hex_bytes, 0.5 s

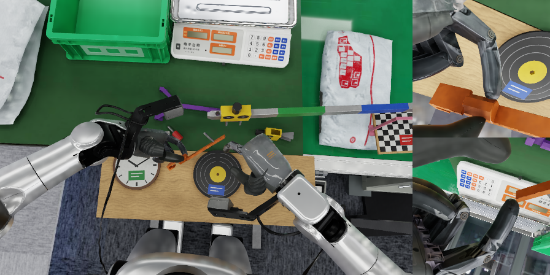R 52 716 101, -31 90 30, -31 -39 87, 33, tips 69 134 109, 68 147 132, 26 100 80, 22 99 84, 8 124 87. L -51 775 116, 81 18 -56, -16 -85 -50, 14, tips 37 -137 103, 22 -133 144, -11 -109 87, -17 -112 85, -26 -133 88. Camera 908, 0 98 20, 100 0 0

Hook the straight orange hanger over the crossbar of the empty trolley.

9118428838163BB628B0C8008008008008008008008008008008008008008008007F17FA80E7FC7FB7FCFFF800800800800800800800800800800800800800800800
